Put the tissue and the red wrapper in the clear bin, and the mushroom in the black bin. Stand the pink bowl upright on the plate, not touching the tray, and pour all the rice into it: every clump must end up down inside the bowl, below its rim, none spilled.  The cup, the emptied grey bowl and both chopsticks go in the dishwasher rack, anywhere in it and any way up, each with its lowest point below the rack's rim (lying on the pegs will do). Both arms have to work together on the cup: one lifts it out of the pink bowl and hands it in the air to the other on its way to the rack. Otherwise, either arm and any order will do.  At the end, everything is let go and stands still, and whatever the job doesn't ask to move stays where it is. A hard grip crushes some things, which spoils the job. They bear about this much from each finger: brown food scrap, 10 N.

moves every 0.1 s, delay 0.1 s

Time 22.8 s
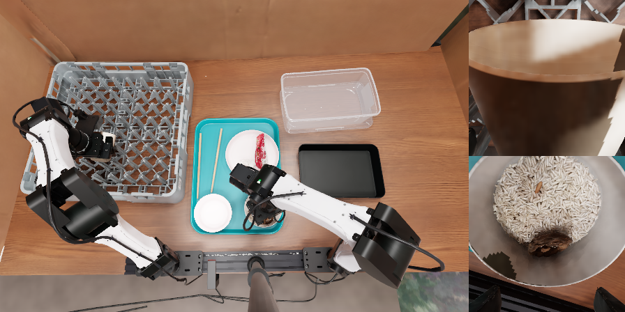C571 R519706272508599486588500547053 L387697318498600508600503499087

R503527497 L501492495
R503525497 L501476495
R502516498 L499476498
R501512498 L495468504
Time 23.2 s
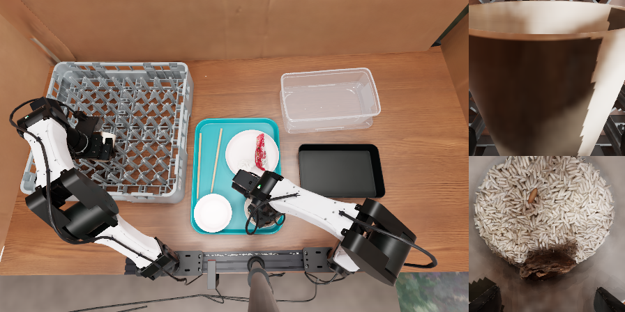C571 R520715270508599486588500548053 L388694316500600505600501499087

R499512500 L497463501
R500514500 L497456502
R501510500 L496469503
R500508500 L512485502503500500460
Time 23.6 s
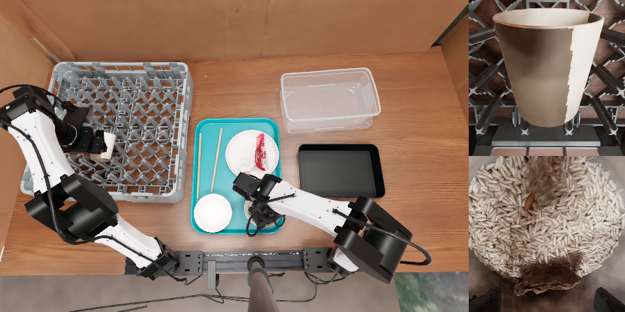C571 R520719270508599486588500548053 L388682316499600506600501499087

R499508500 L528497498502500499460
R500509500 L540498494502501498460
R500506500 L546493496505502499475
R500503500 L547492496508501500487
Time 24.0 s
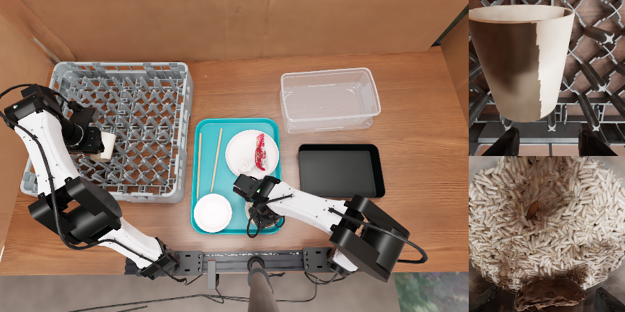C571 R521721269508599486588500548053 L395681315499600506600501498031

L548498495507500499500
L537499495505500498500
L537501495504500497500
L540502496505500498500
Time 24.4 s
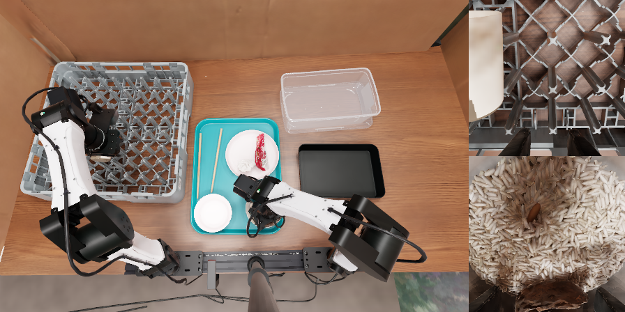C571 R521722269508599486588500548053 L406681315498599511600503496024

L547503494505500498500
L537500496505500498500
L535500495505499498500
L539503495505500498500
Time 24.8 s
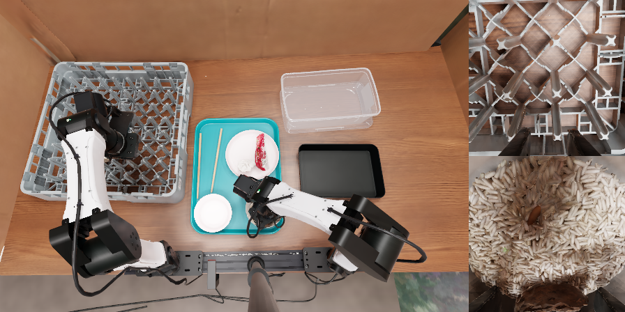C571 R521722269508599486588500548053 L419683314498599516600503495024

L546505492504500498500
L534502494504500498500
L532502494504498498500
L535504494504499499500
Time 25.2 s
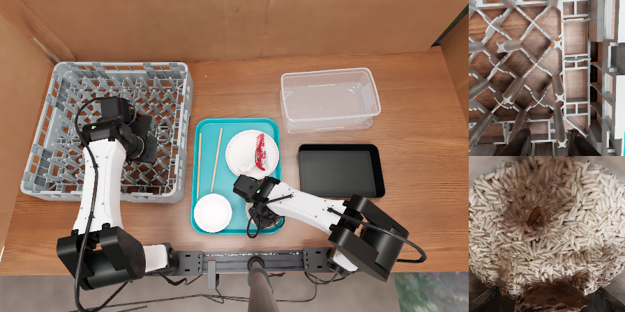C571 R521722269508599487588500548053 L431685313500598520600502493024

L543505492504500499500
L531503493503499499500
L529505492503498499500
L533508493504498500500
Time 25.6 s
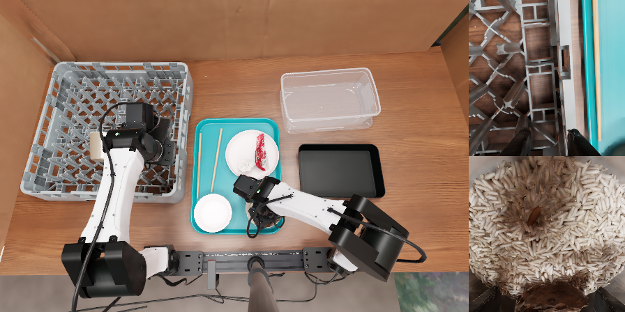C571 R521722269508599487588500548053 L444687312502597523600501491024

L539510491504499500500
L527506492503498500500
L524511493503497500500
L526516494505498500500
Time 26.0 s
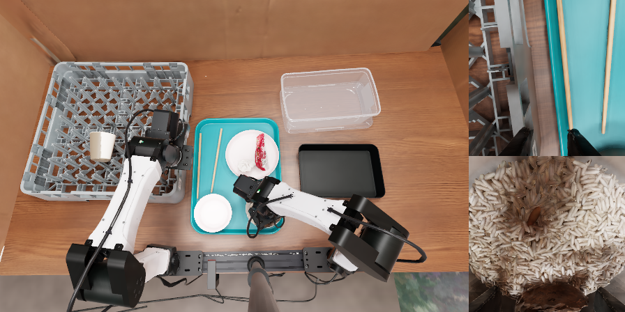C571 R521722269508599487588500548053 L455690311503596526599500489024

L532522492504499500500
L521516491502498501500
L515516493502497501500
L512519495503498501500
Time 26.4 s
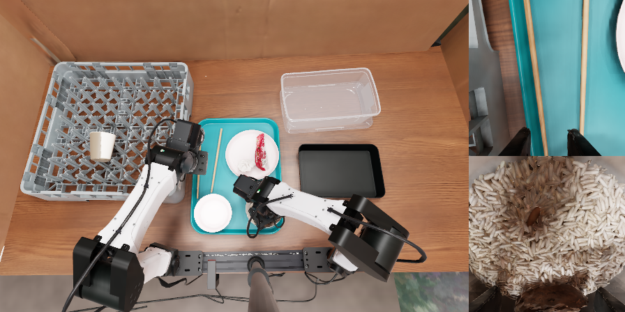C571 R521722269508599487588500548053 L465696310503595531599500489024

L513522493
L510521492
L508518494500499502500
L503514495
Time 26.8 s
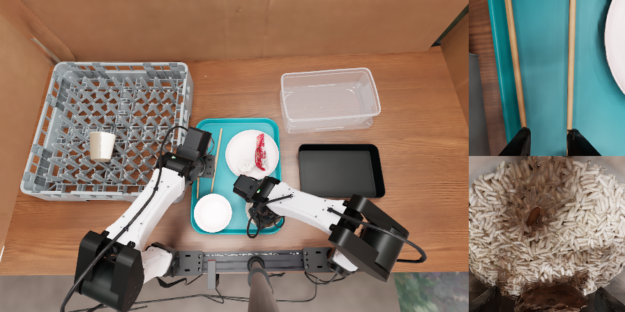C571 R521722269508599487588500548053 L469701310504594535599500489024

L501513494
L500512495
L501514495
L501514495
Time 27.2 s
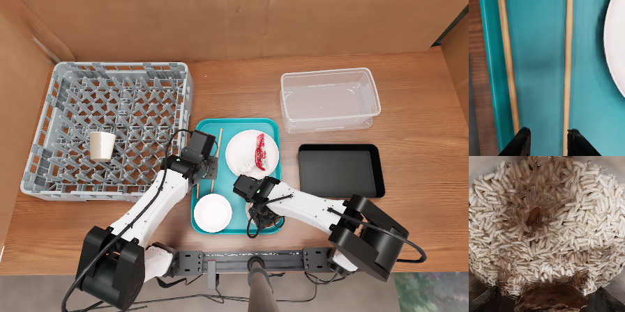C571 R521722269508599487588500548053 L471704310503593535599501490024

L501514495
L501513495
L500510495
L499508494
